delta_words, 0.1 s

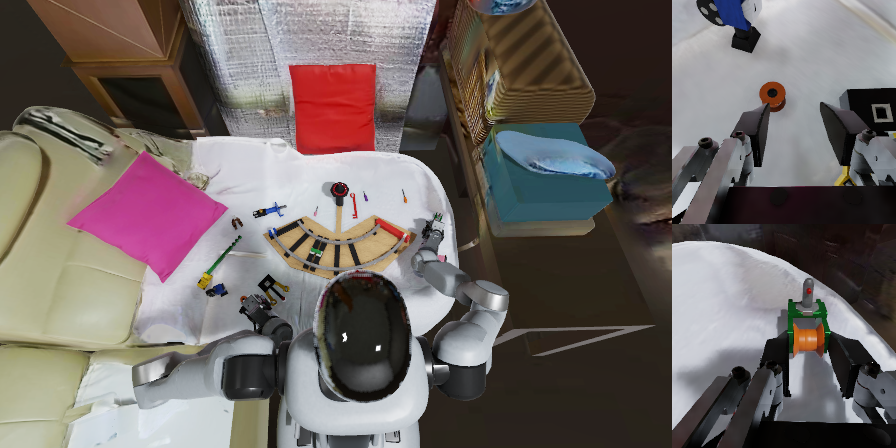R 440 1369 742, 37 43 82, 90 4 -43, 30. L -337 1333 380, -50 65 57, 69 -10 72, 44. Camera 1396, 0 88 47, 100 1 0

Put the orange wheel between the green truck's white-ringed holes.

R tipaway 0 close 30 L left 8 down 4 near 3 ccw 3 open 1
